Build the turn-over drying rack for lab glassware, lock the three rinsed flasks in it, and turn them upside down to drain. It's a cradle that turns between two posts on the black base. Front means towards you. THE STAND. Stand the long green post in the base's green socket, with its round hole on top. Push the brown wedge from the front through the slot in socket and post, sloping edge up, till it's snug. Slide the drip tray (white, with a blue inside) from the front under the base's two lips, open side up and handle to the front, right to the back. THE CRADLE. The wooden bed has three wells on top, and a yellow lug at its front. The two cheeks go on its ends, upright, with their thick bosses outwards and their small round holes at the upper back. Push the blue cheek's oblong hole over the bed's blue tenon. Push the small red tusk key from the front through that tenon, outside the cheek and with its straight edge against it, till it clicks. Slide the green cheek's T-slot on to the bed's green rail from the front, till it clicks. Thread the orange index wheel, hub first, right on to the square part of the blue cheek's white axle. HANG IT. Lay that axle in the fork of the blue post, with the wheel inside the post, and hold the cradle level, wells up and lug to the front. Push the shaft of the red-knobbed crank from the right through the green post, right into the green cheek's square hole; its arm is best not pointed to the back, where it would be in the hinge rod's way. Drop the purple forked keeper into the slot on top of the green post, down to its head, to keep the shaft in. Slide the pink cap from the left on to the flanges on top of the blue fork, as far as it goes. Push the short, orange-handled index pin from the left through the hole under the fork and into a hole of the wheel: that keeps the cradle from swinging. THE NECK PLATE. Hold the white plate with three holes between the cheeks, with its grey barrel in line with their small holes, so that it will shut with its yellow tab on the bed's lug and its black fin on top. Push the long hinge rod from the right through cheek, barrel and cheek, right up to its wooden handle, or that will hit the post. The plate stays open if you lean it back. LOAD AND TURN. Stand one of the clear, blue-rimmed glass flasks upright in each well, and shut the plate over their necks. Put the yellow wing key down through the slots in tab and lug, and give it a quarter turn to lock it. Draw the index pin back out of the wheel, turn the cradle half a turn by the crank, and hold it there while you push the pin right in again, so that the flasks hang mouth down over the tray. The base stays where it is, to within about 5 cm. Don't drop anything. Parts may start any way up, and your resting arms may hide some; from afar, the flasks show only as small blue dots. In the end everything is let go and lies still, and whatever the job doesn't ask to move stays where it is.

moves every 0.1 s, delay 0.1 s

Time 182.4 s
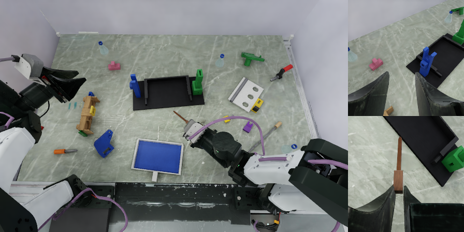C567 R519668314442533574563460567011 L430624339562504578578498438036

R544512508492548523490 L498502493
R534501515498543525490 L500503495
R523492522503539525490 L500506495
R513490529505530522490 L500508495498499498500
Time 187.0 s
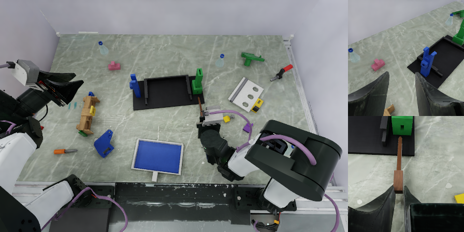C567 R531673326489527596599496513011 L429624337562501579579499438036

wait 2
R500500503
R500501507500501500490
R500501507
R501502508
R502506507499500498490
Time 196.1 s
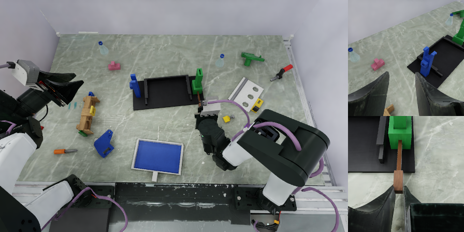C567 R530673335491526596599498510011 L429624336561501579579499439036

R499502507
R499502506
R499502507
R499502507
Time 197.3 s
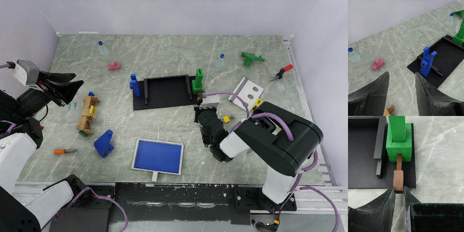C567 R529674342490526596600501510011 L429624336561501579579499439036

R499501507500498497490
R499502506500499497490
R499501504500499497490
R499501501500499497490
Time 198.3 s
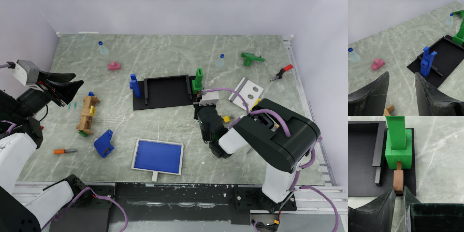C567 R529674346490525596599500510011 L429624336561501579579499439036

R499502508499498495490
R499502507499498495490
R499502504499498495490
R499501502500498496490
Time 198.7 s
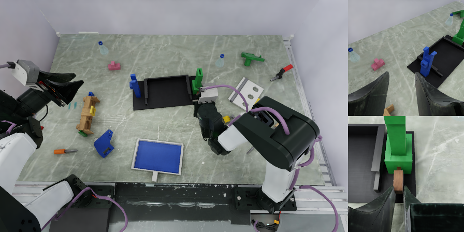C567 R528674348490526596599499511011 L429624336561501579579499439036

R500501502500499496490
R500501502500499496490
R500501502500499496490
R500501502500499496490
R500501502499499496490
R500501502499499497490
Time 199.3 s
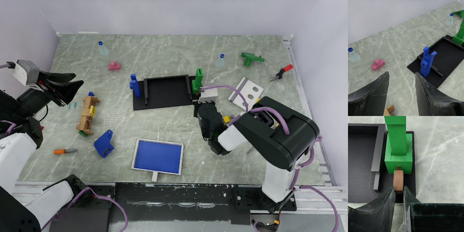C567 R528674348490526596599498511011 L429624336561501579579499439036

R500501502499499497490
hold
hold
R500501500500500499490 L505505495497498501500
R500500499500500500490 L511510490495497502500
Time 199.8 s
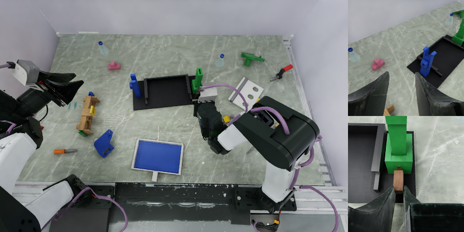C567 R528674348490526596599498511011 L429624336561501579579499439036

R500500499500500500522 L520517475490494503500
R500500499500500500522 L528524464487493505500
R499486500501500501521 L534533452482490506500
R499474499502500502500 L536541446478488507500
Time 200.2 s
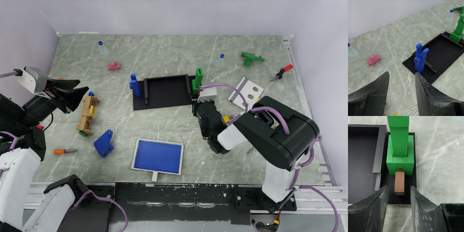C567 R528674349489526596599498512031 L436624329557505582582501443036

R500465498 L533548445474486505500
R499456498502500503500 L527554447471483505500
R507462493500499500500 L517544456473482504500
R515473487496498497500 L509534463476480503500
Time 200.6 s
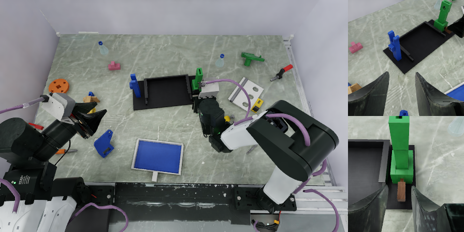C567 R527664349489522597599500512032 L452627311555516582583501445036

R530473483497493497500 L500529472479478505500
R542469480499489498500 L497520477484477506500
R553468477501484499500 L497515481487477506500
R552466477503479501500 L497513482490476506500
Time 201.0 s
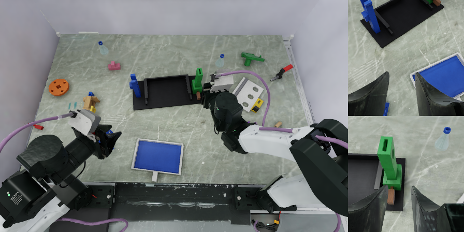C567 R537651348485519597599500515032 L460637298550536579585495448036

R546471476503474501500 L501511481491476505500
R539478474502471501500 L505509480493476504500
R531478476503469500500 L509508479494475503500
R525474477504468500500 L513508478495476502500
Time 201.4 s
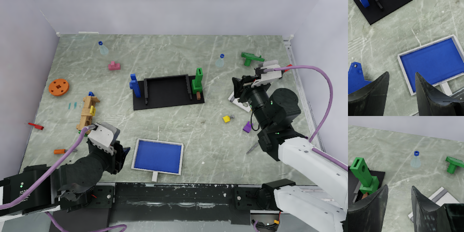C567 R559633346474508596596500526032 L467644288540550577589497455036

R518481478502469501500 L520514471493476501500
R514481481502470502500 L526519463490478501500
R509481481503472502500 L530522460489479500500
R507485482502475503500 L531524460489479500500
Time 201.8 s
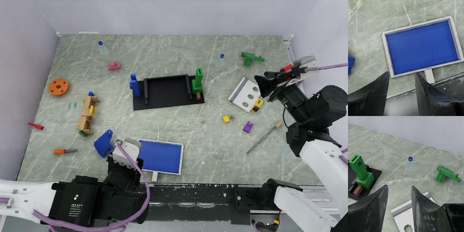C567 R573625343456503590590499544032 L476651276523562575595503468036

R502492483500479503500 L530525465489482497500
R499495485500482502500 L531526469489484496500
R494496488500487502500 L514529486492488499500
R492498491500491502500 L502530500496492502500
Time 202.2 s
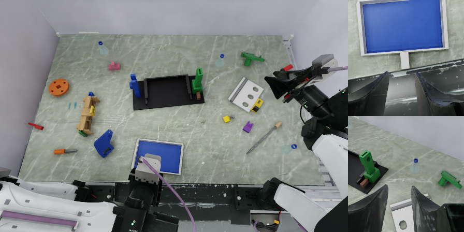C567 R577623340443501582582499557033 L486660265512569571598501483036

R492499494499494502500 L497523506498495501500
R494500496499496502500 L495519509499496501500
R496501497498498502500 L497512507
R496501498498498502500 L497507505
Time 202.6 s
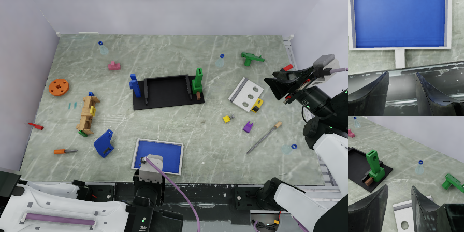C567 R576622338439500579579498561033 L487667265510572569599498488036

R497501498498499502500 L495505504501500504500
R497501498498499502500 L493504504502500505500
R497501498498499502500 L491504504502500506500
R497501498498499502500 L491504504502500506500
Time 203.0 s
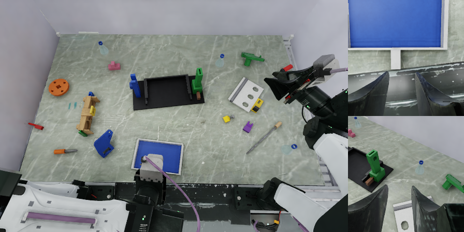C567 R576622338438500579579498562033 L489667265511572568599496489036

R497501498498499502500 L491504504502500506500
R497501498498499502500 L491503505502500506500
R497501498 L491503505502500506500
R498501498 L491503504502500506500
R498501499 L491503504502500506500
